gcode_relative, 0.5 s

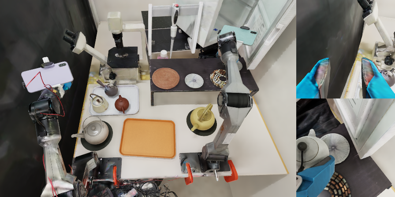R 491 -459 238, 46 -50 -73, -60 -78 16, 80. L 317 392 312, 82 29 -49, 31 -95 -3, 56. Camera -182 11 905, 54 -2 -84, -5 -100 -1

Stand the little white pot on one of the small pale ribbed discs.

T1 G91 G1 X1.8 Y-19.1 Z-5.2 A-0.2 B0.2 C-2.4 S39.0
